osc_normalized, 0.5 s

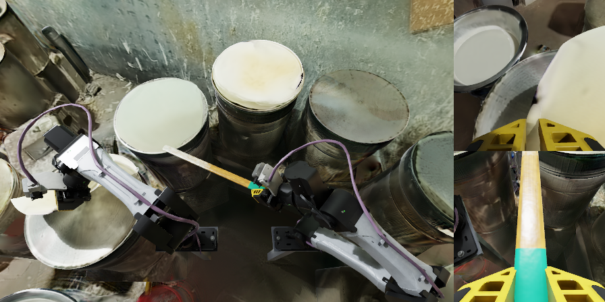R 112 -30 1008, 36 70 -62, 88 -47 -1, 18. L 53 492 1067, -47 64 -61, 84 53 -11, 9. Camera -122 45 1694, 46 2 -89, 0 -100 -2

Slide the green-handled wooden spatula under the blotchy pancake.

[-0.092, 0.038, -0.018, 0.003, -0.001, 0.156, 1.00, 0.000, 0.001, 0.001, 0.001, -0.003, 0.005, 1.00]
